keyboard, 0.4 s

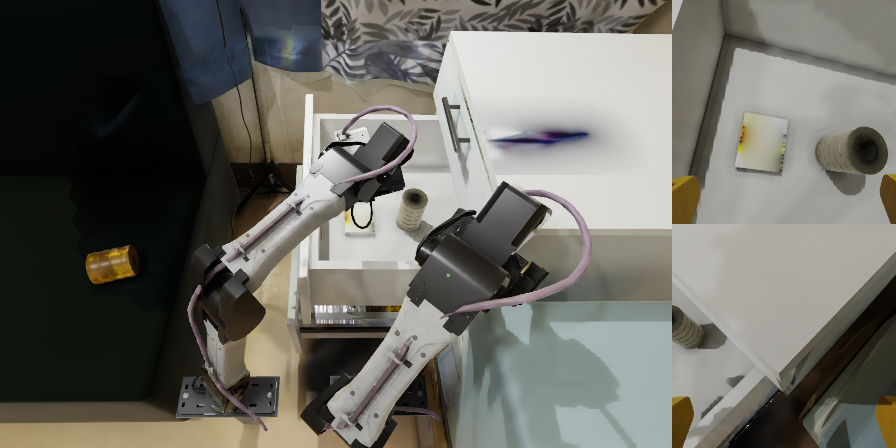R 255 521 293, 51 70 50, 70 -1 -71, 93. L 73 625 517, 10 74 67, 96 -26 14, 92. Camera 1164, 2 84 55, 100 -2 0

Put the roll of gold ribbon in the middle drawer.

L> a104 r36 s18 q11 l4
